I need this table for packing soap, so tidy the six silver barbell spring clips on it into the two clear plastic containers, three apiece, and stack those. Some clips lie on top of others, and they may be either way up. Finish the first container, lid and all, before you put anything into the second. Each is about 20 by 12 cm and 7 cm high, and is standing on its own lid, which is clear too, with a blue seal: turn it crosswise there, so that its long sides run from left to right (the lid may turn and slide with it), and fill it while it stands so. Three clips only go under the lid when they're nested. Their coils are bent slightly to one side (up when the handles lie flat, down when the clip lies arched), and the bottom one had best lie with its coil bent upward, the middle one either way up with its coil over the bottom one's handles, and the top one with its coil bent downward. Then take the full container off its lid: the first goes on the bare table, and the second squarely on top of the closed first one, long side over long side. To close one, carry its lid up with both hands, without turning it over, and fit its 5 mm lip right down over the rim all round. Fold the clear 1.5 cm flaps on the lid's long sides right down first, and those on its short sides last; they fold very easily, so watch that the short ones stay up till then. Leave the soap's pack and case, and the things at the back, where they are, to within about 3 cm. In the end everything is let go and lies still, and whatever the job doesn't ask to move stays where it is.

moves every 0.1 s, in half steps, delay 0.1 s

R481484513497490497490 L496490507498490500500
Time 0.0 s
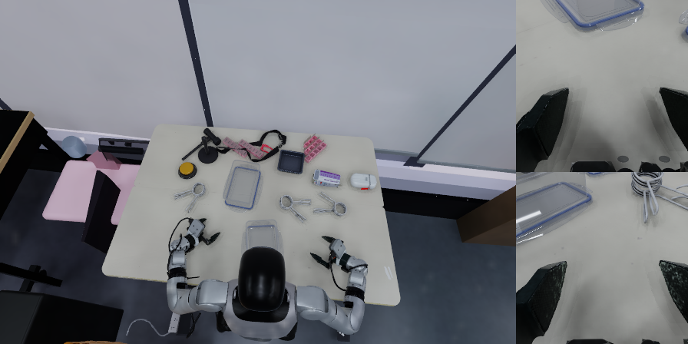C560 R558784333426538555562506579082e573755267 L453789354562544565573497432082e435759279

R460466529496482493490 L493480514496480499500
R444454539493476489494 L490472519493474498500
R457468525494482493500 L493476514495480497500
R454472522494482493489 L491478515495480497500
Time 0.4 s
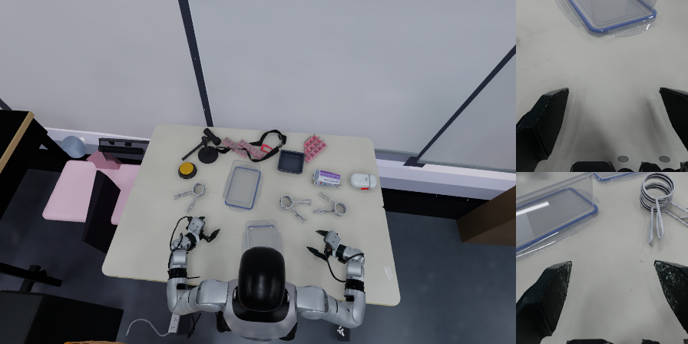C560 R551777339422543545552505585073e575753273 L452786356554546570581494442082e435759279

R447470526494480493489 L490476519496478499500
R434460533494476491493 L489472521495474497500
R452474521494482493500 L494478516498480499500
R451480517494482493489 L492480517495480497500
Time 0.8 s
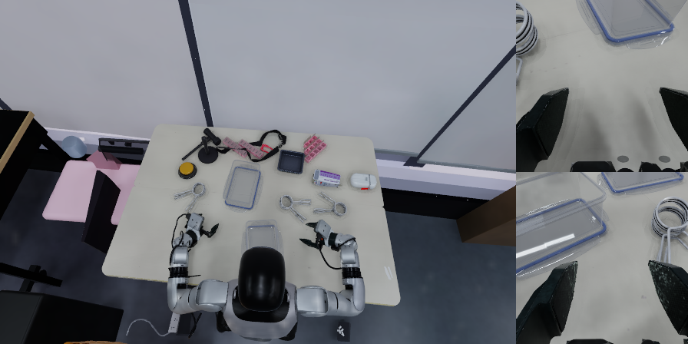C560 R542772344419548535542505591062e577751282 L450783359544548576588493453082e436759280

R443478519496480491490 L491478521495478497500
R430472526495476489494 L490476525495474495500
R450486515495482489500 L492484517495480495500
R450490513495482489489 L492486517495480495500
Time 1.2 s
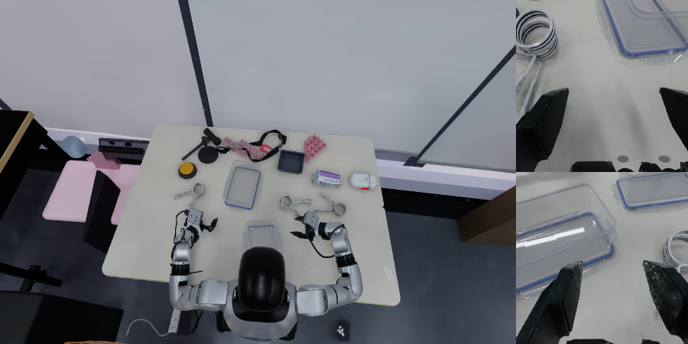C560 R532767348418551525531504595053e576749291 L448780363536549579593491464082e436760283

R439488513495480489489 L488484519495478497500
R424480519497476488493 L489482523495474495500
R447492511497484488500 L492488517495482497500
R447496509497484488500 L492490517495482495500
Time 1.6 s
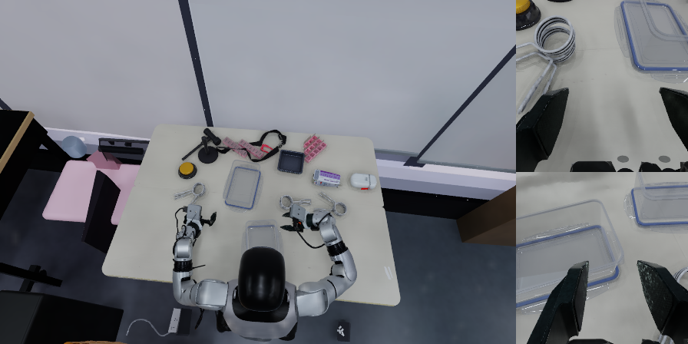C560 R520764350419557513518504598043e571746303 L446777367525551582597488478082e439761288

R438494510499480488500 L489490521497478497500
R421488514501474487500 L488488528497474495500
R447496509501482489500 L490494517495480497500
R447508509501482487500 L488496519495480495500
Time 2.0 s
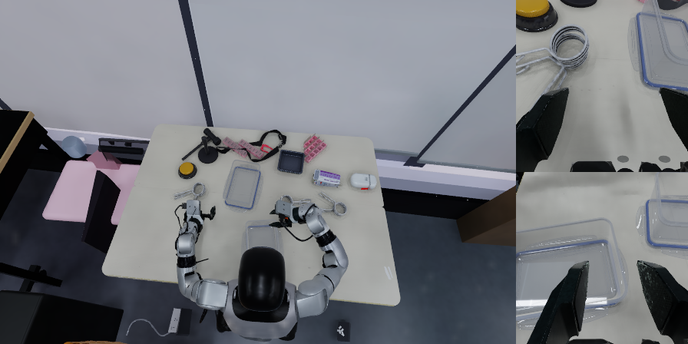C560 R510763352421561503507503600042e565744311 L445775371516551584598486490082e442762293

R439514511503478487500 L488496524495476495500
R425514513505474486500 L487494530496474493500
R457512511505484488500 L480496534494468493500
R485506506504494493500 L475498539494462493500
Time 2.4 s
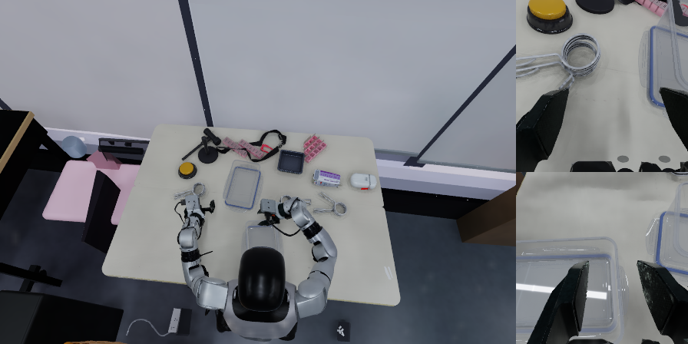C560 R499765353425565493494503600042e557742317 L443773376506552585598481505082e446762299

R500496506 L484502527495472495500
R497490505 L484504525495474497500
R497490505 L486500526495476497500
R497490505 L489496532499476494500
